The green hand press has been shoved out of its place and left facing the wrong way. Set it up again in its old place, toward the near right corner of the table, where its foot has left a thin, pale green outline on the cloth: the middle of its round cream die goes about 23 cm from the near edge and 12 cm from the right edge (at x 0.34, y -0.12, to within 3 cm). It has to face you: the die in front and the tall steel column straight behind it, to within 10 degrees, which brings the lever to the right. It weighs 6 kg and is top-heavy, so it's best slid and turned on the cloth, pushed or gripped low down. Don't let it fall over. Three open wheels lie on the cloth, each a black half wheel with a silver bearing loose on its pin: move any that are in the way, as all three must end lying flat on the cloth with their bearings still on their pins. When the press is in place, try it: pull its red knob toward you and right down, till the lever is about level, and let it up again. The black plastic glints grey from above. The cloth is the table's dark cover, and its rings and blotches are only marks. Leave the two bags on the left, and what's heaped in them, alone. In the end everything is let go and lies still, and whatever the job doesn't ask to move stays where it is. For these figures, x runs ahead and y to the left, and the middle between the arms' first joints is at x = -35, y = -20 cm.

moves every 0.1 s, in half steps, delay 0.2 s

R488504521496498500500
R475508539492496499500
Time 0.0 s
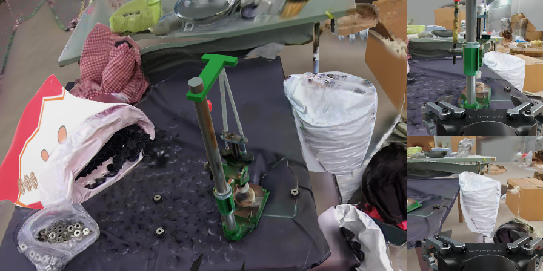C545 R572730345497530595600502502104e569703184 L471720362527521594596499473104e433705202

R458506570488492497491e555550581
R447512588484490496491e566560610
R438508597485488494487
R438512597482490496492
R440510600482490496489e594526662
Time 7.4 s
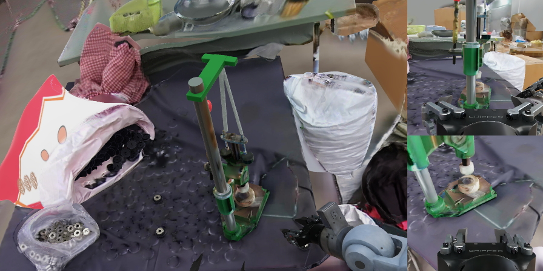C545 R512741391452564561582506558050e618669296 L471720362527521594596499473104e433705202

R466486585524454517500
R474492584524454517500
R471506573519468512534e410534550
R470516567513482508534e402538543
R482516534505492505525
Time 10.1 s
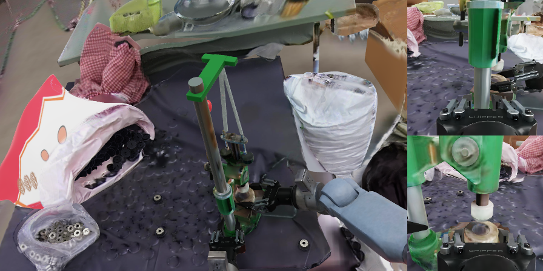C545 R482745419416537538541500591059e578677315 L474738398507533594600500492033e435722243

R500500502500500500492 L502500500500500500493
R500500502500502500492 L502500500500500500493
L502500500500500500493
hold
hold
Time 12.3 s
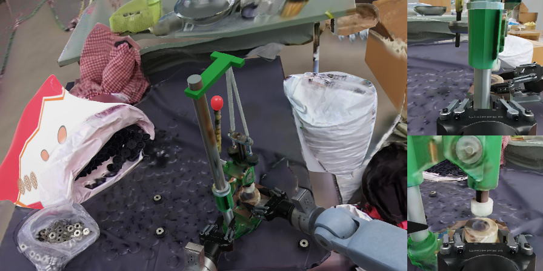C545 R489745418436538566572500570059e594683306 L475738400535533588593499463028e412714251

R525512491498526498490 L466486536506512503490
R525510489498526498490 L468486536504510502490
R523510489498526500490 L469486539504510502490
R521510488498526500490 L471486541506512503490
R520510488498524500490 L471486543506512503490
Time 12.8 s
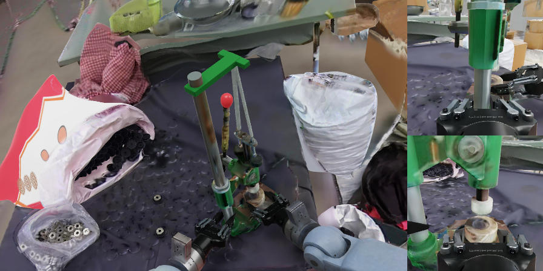C545 R493745417453538580586499551058e595688302 L475738403551533580585499447028e405709258

R500500500500500500490 L500500500500500500490
R500500500500500500490 L500500500500500500490
L495500489
L495500489
L497500492
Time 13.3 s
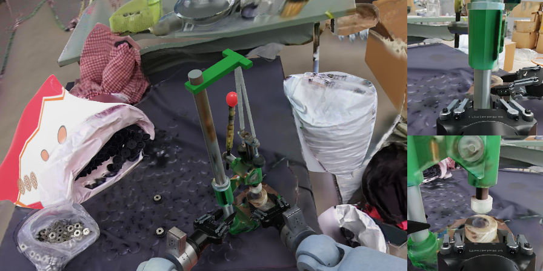C545 R495746417461538584591500542058e594690300 L476738404556532576581499441028e403707262

R504500500 L499500494
R504500500 L499500494
R504500500500500500519 L485494510502500502514
R504500502500500500519 L473490527504500504509
R500500504500494500516 L464486534504498504507
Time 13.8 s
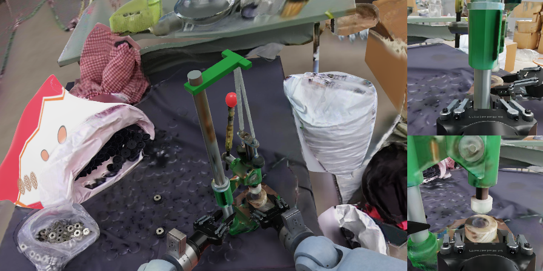C545 R495746416461538584591500542059e593691300 L475738404556532576581499441028e403707261

R491498507502488502505 L460484534505496505500
R492494515502482500500 L458486535505498505500
R492496517502478500500 L457486537506502503500
R489494521504474500500 L455484539504504502500
R485498522504474500500 L455486541504506502500
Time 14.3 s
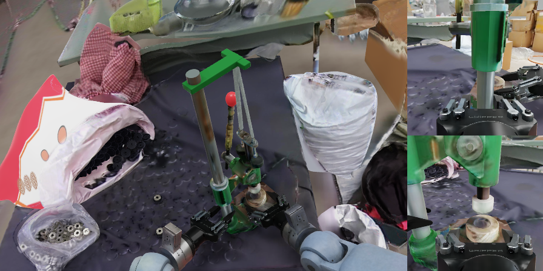C545 R493746417453537580586501551076e594689301 L474737406560532573577500437039e402706265

R485496524504474500500 L457484543504506502500
R477494522504470500500 L456484545504506502500
R483496522504472500500 L459484543506506503500
R485498522504476500500 L461484544506508503500
R484500518502478500500 L463486544504508502500
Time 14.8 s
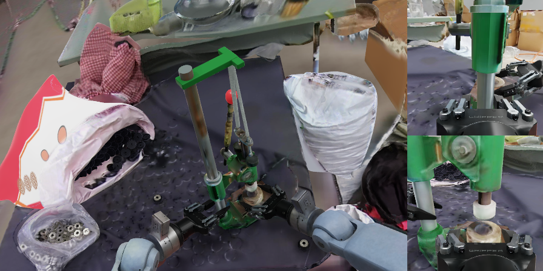C545 R488745421433534566571501571076e591684306 L471737411568533565569500428039e400702274

R486498518502480498500 L462484546504506500500
R492496519502488498500 L462484546504506500500
R494498517502492500500 L466486546504508500500
R486500502500494500500 L468486547504504500500
R482500496500496500500 L466486548504500500500
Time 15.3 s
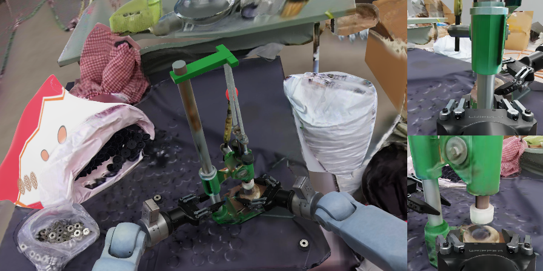C545 R484745425423532555558500581076e582682311 L468737415577532555558500419039e401699284

R481498494 L469484545
R481498494500494500500 L471484543504500500500
R485500494500494500500 L471484543504502500500
R485500494500494500500 L471484543504500500500
R481502492500494500500 L470484547504500500500
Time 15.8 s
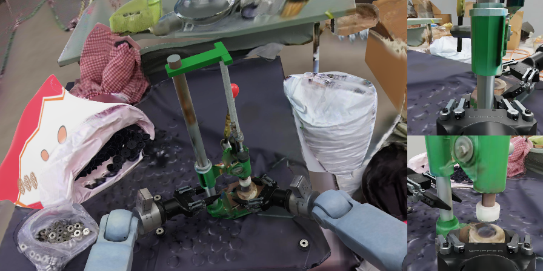C545 R481745425422532553556501583076e579682313 L466736421581532550552501415039e405696295

R477502487498492500500 L475484543504502498500
R476502483498492500500 L475484545504500498500
R474504481498494500500 L477484546504498498500
R472502479498498500500 L477484544
R468502478498500500500 L475484543502492498500
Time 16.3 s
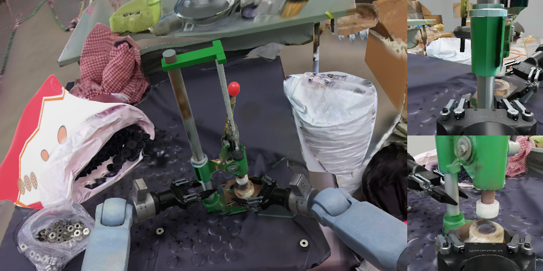C545 R481745426421533552555501583077e577682313 L463736427584531544546501411039e410692305

R467502476500500502500 L475484541502490498500
R465502474500500502500 L475484543504490500500
R463504472498502502500 L475484543504490500500
R461502471498502502500 L477484544504490498500
R459502473498504502500 L475484541504486498500
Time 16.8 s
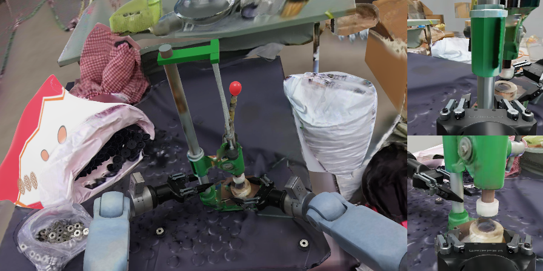C545 R480745427425533558561500579078e578683312 L461736433583532546548501412039e414688312

R457500475498508502500 L471484541502482498500
R456500479498510502500 L471486539502482500500
R454498479500508504500 L469486539504482500500
R454498482500508504500e481522490 L467486538504482498500
R452498484498508502500 L465486538504482498500
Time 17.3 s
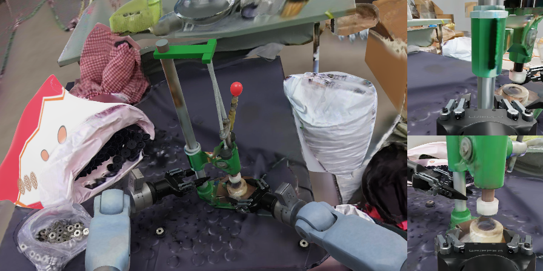C545 R477745427433533567571500570078e579685311 L458736439579532552554501416040e416686315

R453496484498506502500 L466486536502484498500
R455496485500504502500 L468486532502486500500
R461496485 L473486527502488500500
R463496486500498504500 L475486525504488500500
R494498501500500502500 L496504500500496500504
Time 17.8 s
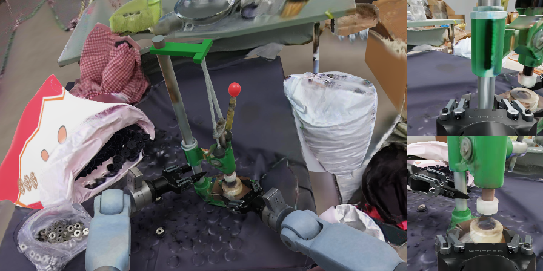C545 R474745429441533574578500562078e575688309 L455735443575532558561501421040e416687314

R522500517500504500500 L515520478496502500500
R520500514 L515520478
R513498510 L509512489
R500494502
R498494502
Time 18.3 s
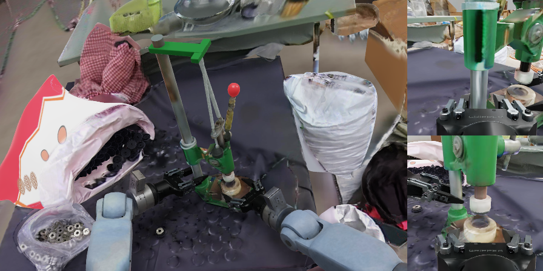C545 R476746430443533575580501560077e575688309 L456738441575533558561500421042e415689312

R498496500
hold
hold
hold
hold
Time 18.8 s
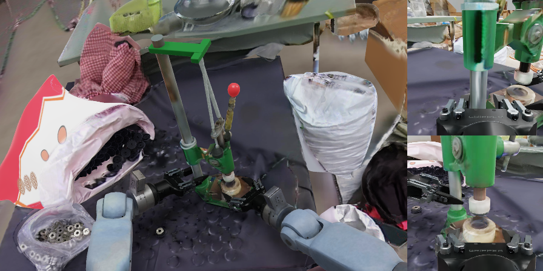C545 R476745430443533575580501560077e575688309 L456738441575533558561500421042e415689311

hold
R500500500500498498515 L494500501500492500511
R500500500500498498515 L490500501502484500511
R502500502500500498512 L488500497502468500508
L491498495500456500500
L504496486502454500500
L507490489502450500500
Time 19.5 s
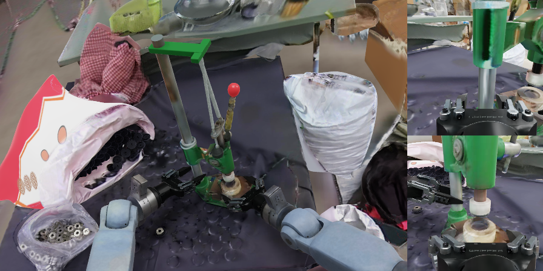C545 R476745431443533575580500561091e575688310 L452738443561533572576500435053e412696301

L511492491502446498500
L515490494502446496500
L513494493502446498500
L508492497502446498500
L508494497500450496500
